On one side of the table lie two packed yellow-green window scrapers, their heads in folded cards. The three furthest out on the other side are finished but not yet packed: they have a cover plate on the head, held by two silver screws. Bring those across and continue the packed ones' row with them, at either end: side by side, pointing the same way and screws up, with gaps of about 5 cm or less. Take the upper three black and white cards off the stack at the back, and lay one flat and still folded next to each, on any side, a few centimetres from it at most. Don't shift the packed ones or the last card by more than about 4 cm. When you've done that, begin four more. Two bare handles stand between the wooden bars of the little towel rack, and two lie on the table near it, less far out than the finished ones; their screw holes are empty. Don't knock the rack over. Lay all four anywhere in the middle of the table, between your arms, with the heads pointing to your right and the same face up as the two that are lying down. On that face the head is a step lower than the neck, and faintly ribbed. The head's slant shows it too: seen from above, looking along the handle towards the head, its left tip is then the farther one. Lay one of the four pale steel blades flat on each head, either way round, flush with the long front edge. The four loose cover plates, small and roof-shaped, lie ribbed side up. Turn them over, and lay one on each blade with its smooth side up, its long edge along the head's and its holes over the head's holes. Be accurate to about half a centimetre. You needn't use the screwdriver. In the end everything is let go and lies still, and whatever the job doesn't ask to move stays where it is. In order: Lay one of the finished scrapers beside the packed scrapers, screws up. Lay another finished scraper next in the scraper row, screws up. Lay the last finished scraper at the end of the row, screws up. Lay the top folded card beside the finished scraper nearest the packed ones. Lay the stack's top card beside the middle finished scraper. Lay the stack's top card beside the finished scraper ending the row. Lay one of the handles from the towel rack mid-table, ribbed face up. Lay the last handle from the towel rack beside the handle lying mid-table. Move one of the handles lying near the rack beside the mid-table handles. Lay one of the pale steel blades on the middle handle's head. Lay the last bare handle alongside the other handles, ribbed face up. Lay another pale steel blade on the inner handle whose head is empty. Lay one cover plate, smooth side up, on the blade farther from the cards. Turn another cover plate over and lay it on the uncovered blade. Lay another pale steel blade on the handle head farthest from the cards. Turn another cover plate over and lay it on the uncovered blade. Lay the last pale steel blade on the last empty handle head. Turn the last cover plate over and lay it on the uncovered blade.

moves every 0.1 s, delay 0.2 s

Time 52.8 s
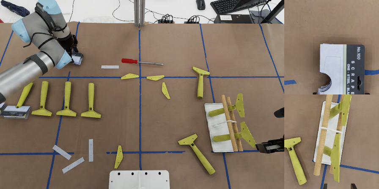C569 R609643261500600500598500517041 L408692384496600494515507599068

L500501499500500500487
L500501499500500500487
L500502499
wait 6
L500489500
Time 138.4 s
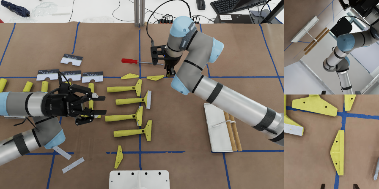C569 R537683356500600499489500599048 L474622290600501500500429570047

hold
hold
hold
hold
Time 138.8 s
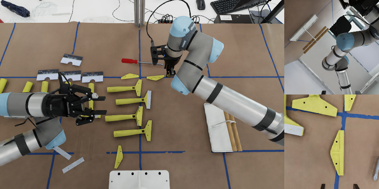C569 R537683356500600499489500599048 L474622290600500500499429571047

R490503499
R480507497
R462514495501500499490
R445521492501499500490
R447528492501499500490
R454533492
R468531494
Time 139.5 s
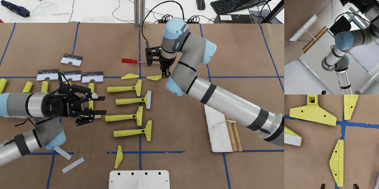C569 R530686356500600500489500599044 L474622290600500500499429571047

R480529495
R489523497
R494518497
R496512498
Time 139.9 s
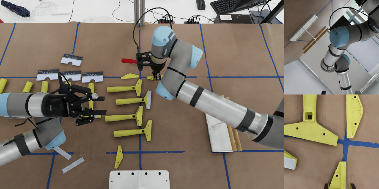C569 R521693355500600500489500599038 L474622290600500500500429571047

R497508498
R498505498
R498503498
R498502498
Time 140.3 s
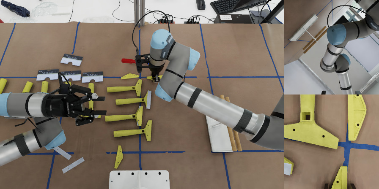C569 R521696355500600500489500599038 L474622290600500500500429571047

R498501498
R498501498500500500463
R499501499500500500463
R499501499500500500462
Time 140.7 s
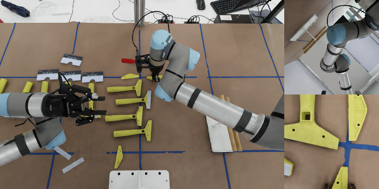C569 R520696354500600500489500599038 L474622290600500500500429571047

hold
R501499498499500500473
R501499498499500500473
R501499498499500500473
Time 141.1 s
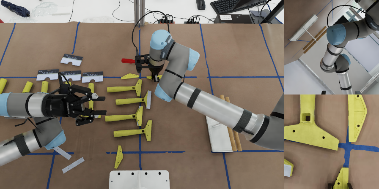C569 R520696354500600500489500599028 L474622290600500500500429571047

R501499499
hold
hold
R501489501
R501478501
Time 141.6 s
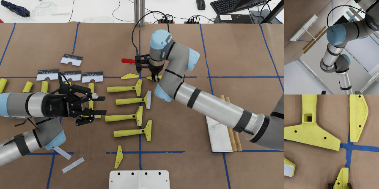C569 R520696354500600499489501599028 L474622290600500500500429571047

R498460496501497507490
R496445491501494515490
R485443472502489526490
R475445455503485535490
R466444439506482543490
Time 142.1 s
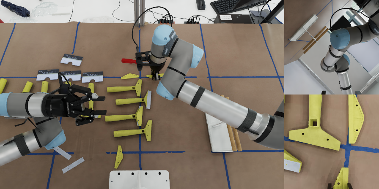C569 R519688353495600500487500599028 L474622290600500500500429571047

R461440429508480549490
R460434424511479552490
R459428421513479554490
R461423421515480555490
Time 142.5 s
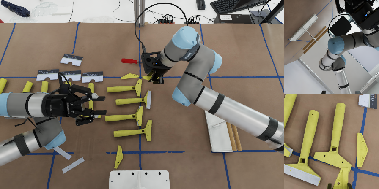C569 R512674341462593501475489596028 L474622290600500500500429571047

R462421422517482555490
R463419422518484555490
R464419423520487555490
R466421426520490554490
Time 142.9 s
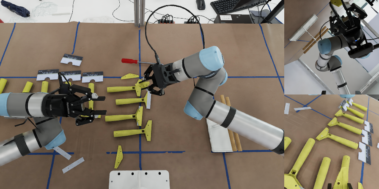C569 R501657323425566501470465589028 L474622290600500500500429571047

R468425429520492552490
R474436440517495544490
R479447450515497537490
R486463466510498525490
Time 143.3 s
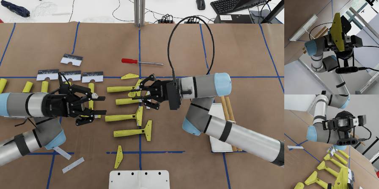C569 R492636304402522500486437577028 L474622290600500500500429571047

R492477479506499516490
R495488488503500509490
R497495494501500504490
R498498496
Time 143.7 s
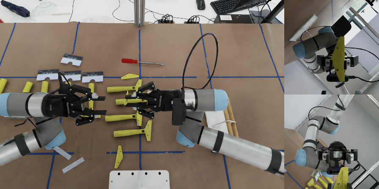C569 R489628296400503500498430571028 L474622290600500500500429571047

R499500498
hold
hold
hold
